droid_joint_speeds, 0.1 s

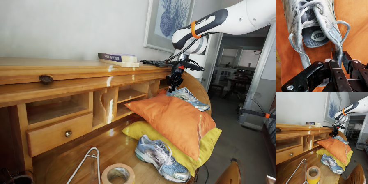R joints -18 27 -15 -84 17 108 -14, 611 -306 284, 3 16 -99, 39 91 16, 13. Camera 368 468 472, 51 -82 -27, -83 -55 11

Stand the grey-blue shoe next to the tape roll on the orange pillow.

[0.01, -0.01, -0.01, -0.04, 0.01, 0.03, -0.01, 0.53]
